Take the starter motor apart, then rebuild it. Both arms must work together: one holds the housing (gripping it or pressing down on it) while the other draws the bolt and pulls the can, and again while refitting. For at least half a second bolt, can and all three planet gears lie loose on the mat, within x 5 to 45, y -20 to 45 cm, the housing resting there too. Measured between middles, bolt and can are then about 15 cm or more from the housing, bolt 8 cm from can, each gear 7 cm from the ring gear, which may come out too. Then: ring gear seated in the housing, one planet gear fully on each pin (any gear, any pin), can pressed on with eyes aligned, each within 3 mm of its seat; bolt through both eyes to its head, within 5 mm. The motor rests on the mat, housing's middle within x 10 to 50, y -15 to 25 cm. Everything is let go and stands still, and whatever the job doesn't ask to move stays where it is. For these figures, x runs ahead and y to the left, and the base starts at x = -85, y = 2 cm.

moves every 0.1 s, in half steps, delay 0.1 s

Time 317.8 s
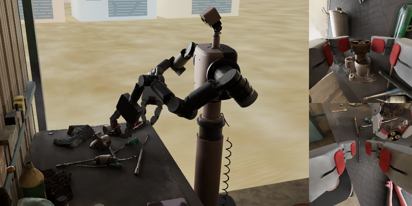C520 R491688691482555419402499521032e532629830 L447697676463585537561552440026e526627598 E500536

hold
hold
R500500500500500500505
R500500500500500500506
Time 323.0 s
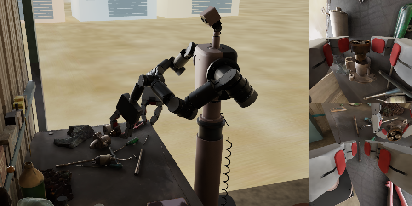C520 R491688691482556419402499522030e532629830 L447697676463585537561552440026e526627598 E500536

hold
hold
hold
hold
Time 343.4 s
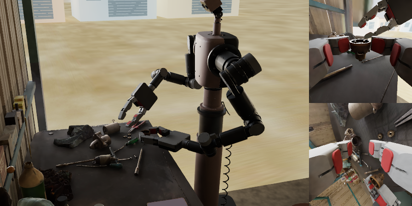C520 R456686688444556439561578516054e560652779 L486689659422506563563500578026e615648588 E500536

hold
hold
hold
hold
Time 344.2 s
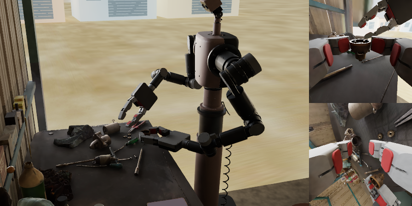C520 R456686688444556439561578516054e560652779 L486689659422506563563500578026e615648588 E500536

hold
hold
hold
hold
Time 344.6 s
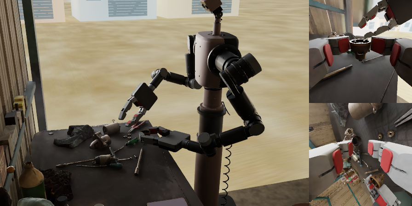C520 R456686688444556439561578516049e560652779 L486689659422506563563500578026e615648588 E500536

R500498500500500500505
hold
hold
hold
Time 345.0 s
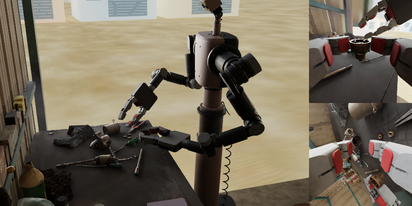C520 R456686688444556439561578516052e560652779 L486689659422506563563500578026e615648588 E500536

hold
hold
hold
hold
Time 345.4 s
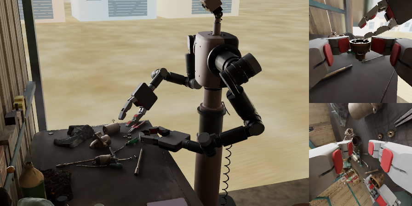C520 R456686688444556439561578516051e560652779 L486689659422506563563500578026e615648588 E500536

hold
hold
hold
R498498498e502500500
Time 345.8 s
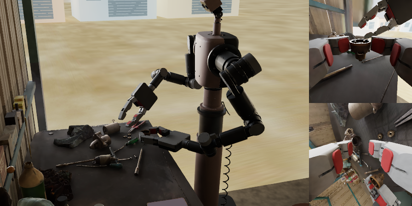C520 R456686688444556439561578516052e560652779 L486689659422506563563500578026e615648588 E500536

R495490490496500504500e506500499
R492480479491500507500e512502499
R490474473489500509505e514502497
R485466469487502513500e516502495
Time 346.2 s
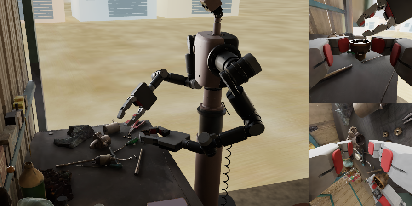C520 R455683685443552437559580513051e561652779 L486689659422506563563500578026e615648588 E500536

R483458468485504515500e521502494
R480454472483504515500e523502492
R475452482483508517500e523502492
R470452493483514517500e527502492
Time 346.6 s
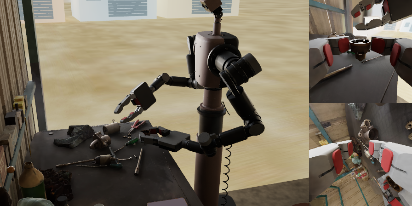C520 R451674679436538433549587502052e565652777 L486689659422506563563500578026e615648588 E500536

R470454503483516517500e527502492
R468458519483518515500e529500490
R467468535485522513500e529500490
R468476549487526513505e529500492
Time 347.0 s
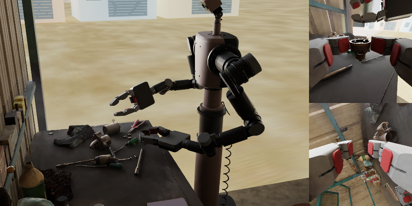C520 R442662681422517440534592483050e571653775 L486689659422506563563500578026e615648588 E500536

R471484560491528511500e529498492
R476496568493528507500e527498488
R482504575494528503500e525498492
R485510577500528504500e523498492
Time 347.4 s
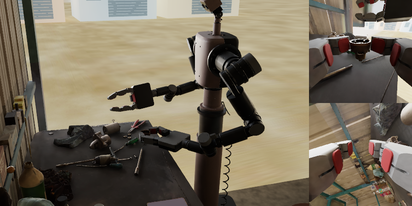C520 R437659693411508454523593471053e576653774 L486689659422506563563500578026e615648588 E500536

R492516574498526502500e521496492
R496516566500522502500e519496494
R499516556502518500505e514498495
R503514540502514498500e510498497
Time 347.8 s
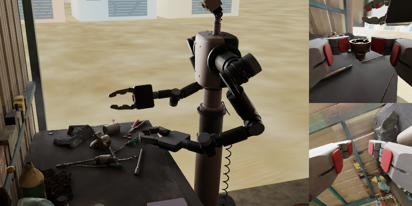C520 R434662711403505474514593467053e581652772 L486689659422506563563500578026e615648588 E500536

R502508522500508500500e506498499
R501502506e502498500
hold
hold
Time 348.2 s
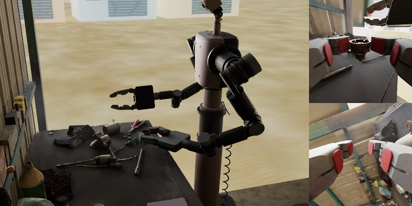C520 R435663715402505479512593466050e582652772 L486689659422506563563500578026e615648588 E500536

hold
R500498500500500500505
hold
hold
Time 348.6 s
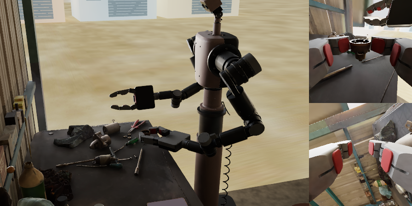C520 R435663715402505479512593467053e582652772 L486689659422506563563500578026e615648588 E500536

hold
hold
hold
R498498502e500500500
